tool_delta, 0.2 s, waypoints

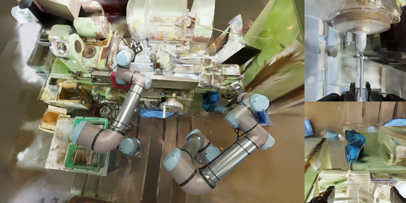R 469 955 358, 3 89 46, -99 -3 11, 88. L -174 918 703, 7 71 70, 7 -70 71, 19. Camera 1363, -5 95 32, 100 5 0

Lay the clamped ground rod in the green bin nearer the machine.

L500501540500500501501
